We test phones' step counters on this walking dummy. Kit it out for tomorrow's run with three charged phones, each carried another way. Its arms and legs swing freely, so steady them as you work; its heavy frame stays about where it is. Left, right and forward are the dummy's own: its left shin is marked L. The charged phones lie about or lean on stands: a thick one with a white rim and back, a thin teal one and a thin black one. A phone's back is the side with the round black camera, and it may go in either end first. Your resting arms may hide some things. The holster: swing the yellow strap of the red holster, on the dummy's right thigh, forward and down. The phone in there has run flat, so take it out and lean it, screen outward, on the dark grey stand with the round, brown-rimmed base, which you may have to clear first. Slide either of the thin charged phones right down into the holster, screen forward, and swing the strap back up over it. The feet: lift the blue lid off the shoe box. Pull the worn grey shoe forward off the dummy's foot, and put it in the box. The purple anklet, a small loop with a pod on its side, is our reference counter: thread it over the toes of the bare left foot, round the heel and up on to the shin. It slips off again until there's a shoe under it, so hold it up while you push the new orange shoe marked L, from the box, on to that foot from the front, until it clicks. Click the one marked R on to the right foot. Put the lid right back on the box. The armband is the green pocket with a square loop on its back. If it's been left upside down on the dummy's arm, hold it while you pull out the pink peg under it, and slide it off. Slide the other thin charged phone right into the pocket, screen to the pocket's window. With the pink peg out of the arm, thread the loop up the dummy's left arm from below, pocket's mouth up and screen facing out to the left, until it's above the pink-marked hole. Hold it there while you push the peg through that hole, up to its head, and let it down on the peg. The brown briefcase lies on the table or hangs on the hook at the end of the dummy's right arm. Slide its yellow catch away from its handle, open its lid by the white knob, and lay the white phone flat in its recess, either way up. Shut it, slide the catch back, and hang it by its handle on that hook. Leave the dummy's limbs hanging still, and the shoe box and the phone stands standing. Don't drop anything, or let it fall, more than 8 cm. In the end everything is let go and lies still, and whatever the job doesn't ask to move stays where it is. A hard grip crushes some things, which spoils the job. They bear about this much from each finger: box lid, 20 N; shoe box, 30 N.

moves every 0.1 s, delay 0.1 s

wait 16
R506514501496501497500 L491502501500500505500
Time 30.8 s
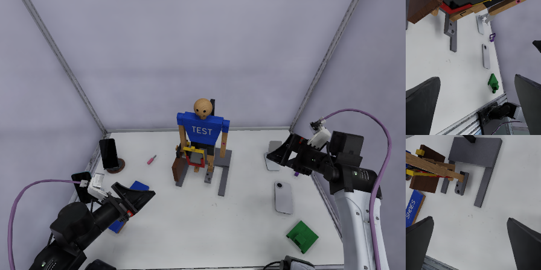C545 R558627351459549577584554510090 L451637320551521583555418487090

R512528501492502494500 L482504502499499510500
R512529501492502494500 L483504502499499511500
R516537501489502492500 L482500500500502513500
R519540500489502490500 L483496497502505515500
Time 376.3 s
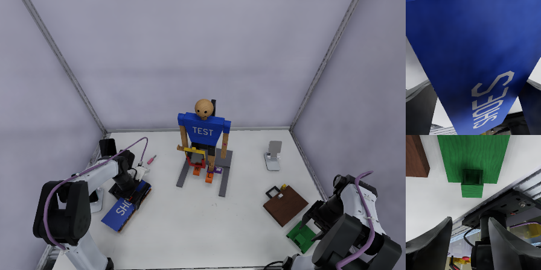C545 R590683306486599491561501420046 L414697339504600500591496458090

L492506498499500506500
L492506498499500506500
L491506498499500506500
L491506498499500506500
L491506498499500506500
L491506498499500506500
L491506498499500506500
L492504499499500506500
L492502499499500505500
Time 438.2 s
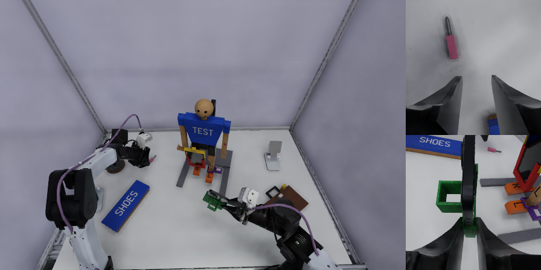C545 R511656324412512545543482588016 L425686389542575552580497440034

L480514515499490506500
L480514515499490506500
L482513513499491505500
L484512510499492505500
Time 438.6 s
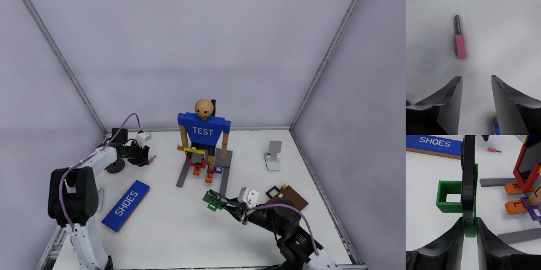C545 R511656324412512545543482588016 L422688391538576553583497444034

L486511508500493505500
L487510508500494504500
L488510507500494504500
L488510507500494504500
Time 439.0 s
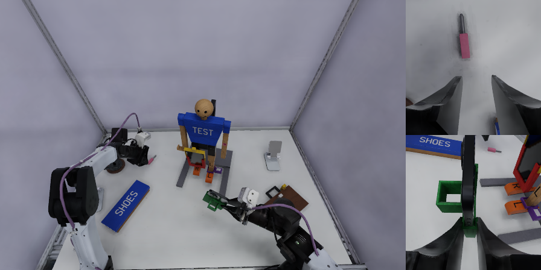C545 R511656324412512545543482588016 L422688391537576553584498445034

L489509506500495504500
L492507505500497503500
L495503503
L498500502
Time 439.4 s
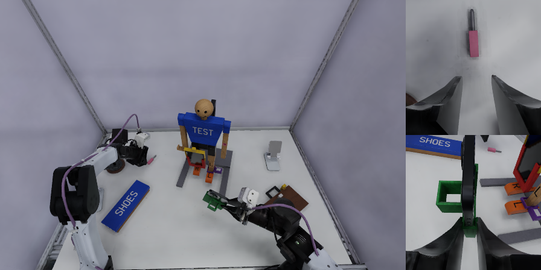C545 R511656324412512545543482588016 L419691392532578554586500449034

L500498501
L501497501
L502498500
L502498500
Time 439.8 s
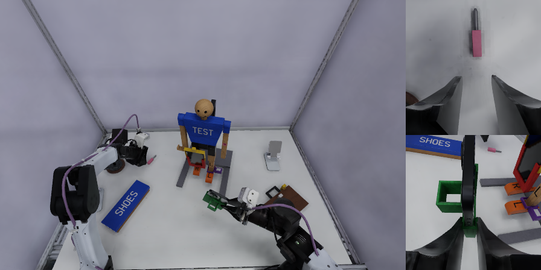C545 R511656324412512545543482588016 L418691393531578555586501450034

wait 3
L502500499
L501500499
L506509505500499499500
L509516510
L512521514
L511523514
L512519512
L511513512
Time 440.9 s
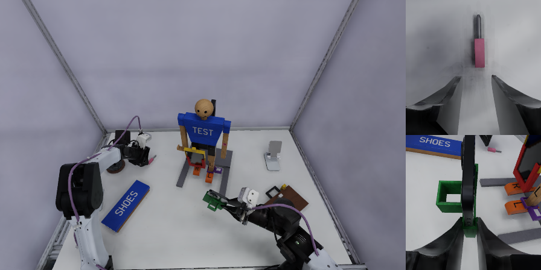C545 R511656324412512545543482588016 L420697396532578554587499450034

L508509511502499501500
L507506509
L506507508
L506508507
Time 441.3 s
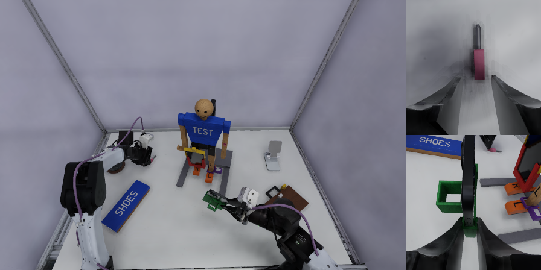C545 R511656324412512545543482588016 L421699399531577555587500451034

L507510508
L507511506
L506508504
L505505503
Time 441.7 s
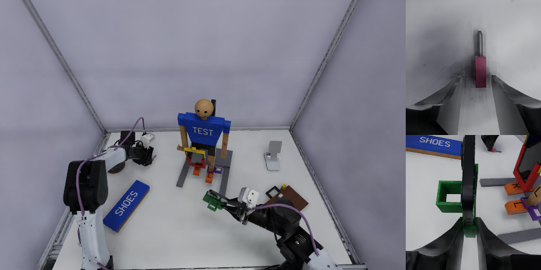C545 R511656324412512545543482588016 L422701400531577555587500451034

L504503502
L504503502
L504503502
L504503501
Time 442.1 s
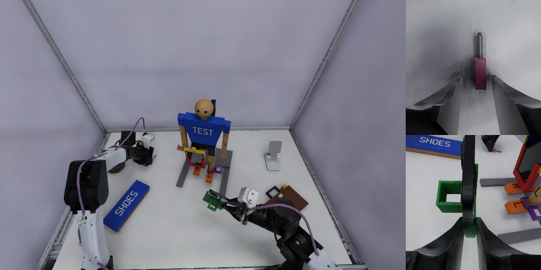C545 R511656324412512545543482588016 L422701401531577556587500451034

L504503501
L502503500
L501502500
hold
